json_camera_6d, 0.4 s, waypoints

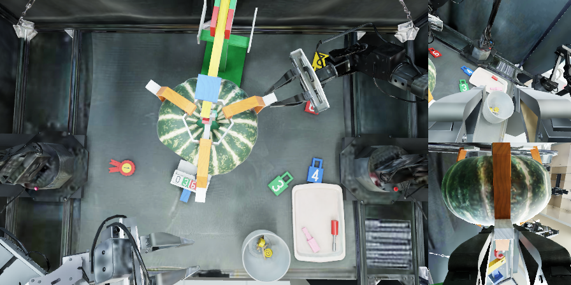R 134 -103 658, -90 42 15, 41 91 -8, 22. L -40 191 475, 93 -6 35, 24 83 -50, 34. Camera 853, 0 -9 -100
{"right": {"position": [0.134, -0.103, 0.658], "rotation": [0.171, 0.014, 0.985, 0.407, 0.910, -0.084], "gripper": 0.022}, "left": {"position": [-0.040, 0.191, 0.475], "rotation": [0.260, -0.557, -0.788, 0.243, 0.828, -0.505], "gripper": 0.034}}

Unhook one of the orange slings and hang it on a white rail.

{"right": {"position": [0.134, -0.106, 0.641], "rotation": [0.172, 0.006, 0.985, 0.407, 0.910, -0.076], "gripper": 0.010}, "left": {"position": [-0.040, 0.191, 0.475], "rotation": [0.260, -0.559, -0.788, 0.243, 0.827, -0.507], "gripper": 0.034}}
